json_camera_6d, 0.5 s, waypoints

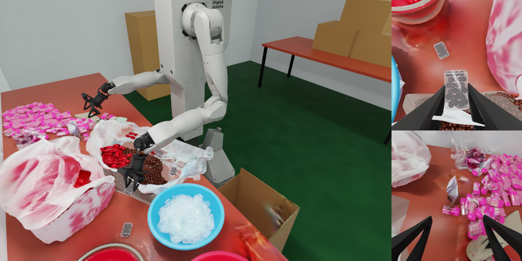R -711 -119 1547, -69 72 9, -55 -60 59, 89. L -299 265 1090, -27 96 5, -89 -27 38, 38. Base. Camera 967, 0 -83 -56
{"right": {"position": [-0.711, -0.119, 1.547], "rotation": [-0.479, -0.351, -0.805, -0.547, -0.598, 0.586], "gripper": 0.089}, "left": {"position": [-0.299, 0.265, 1.090], "rotation": [-0.376, -0.057, -0.925, -0.885, -0.273, 0.377], "gripper": 0.038}, "base": [0.000, 0.000, 0.000]}

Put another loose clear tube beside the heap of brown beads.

{"right": {"position": [-0.711, -0.119, 1.547], "rotation": [-0.479, -0.351, -0.805, -0.547, -0.598, 0.586], "gripper": 0.089}, "left": {"position": [-0.301, 0.353, 1.125], "rotation": [-0.380, -0.045, -0.924, -0.888, -0.263, 0.378], "gripper": 0.026}, "base": [0.000, 0.000, -0.001]}
